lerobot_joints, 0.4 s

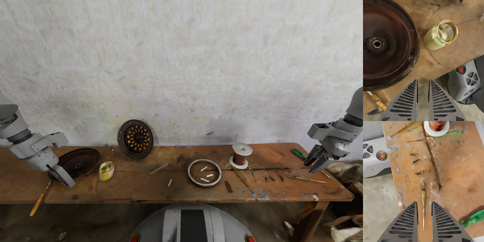R joints 50 -65 -156 -63 39 8 64, 335 -525 82, 4 17 -99, 98 -22 0, 34. L joints -56 74 152 -77 -60 51 -55, 262 512 72, 0 -25 -97, -37 -90 23, 27. Base. Camera -126 27 595, 86 2 -51, 1 -100 -2
{"right_j1.pos": 49.6, "right_j2.pos": -64.5, "right_j3.pos": -156.3, "right_j4.pos": -62.9, "right_j5.pos": 38.8, "right_j6.pos": 8.0, "right_j7.pos": 64.0, "right_grip.pos": 28, "left_j1.pos": -56.4, "left_j2.pos": 74.5, "left_j3.pos": 152.4, "left_j4.pos": -76.6, "left_j5.pos": -60.2, "left_j6.pos": 50.9, "left_j7.pos": -54.9, "left_grip.pos": 23, "forward.pos": 0.0, "left.pos": 0.0, "turn_left.pos": 0.0}

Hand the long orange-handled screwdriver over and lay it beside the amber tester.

{"right_j1.pos": 49.6, "right_j2.pos": -64.5, "right_j3.pos": -156.3, "right_j4.pos": -62.9, "right_j5.pos": 38.8, "right_j6.pos": 8.0, "right_j7.pos": 64.0, "right_grip.pos": 30, "left_j1.pos": -59.0, "left_j2.pos": 76.7, "left_j3.pos": 162.8, "left_j4.pos": -62.8, "left_j5.pos": -77.5, "left_j6.pos": 57.6, "left_j7.pos": -46.4, "left_grip.pos": 24, "forward.pos": -0.2, "left.pos": 0.0, "turn_left.pos": 0.0}
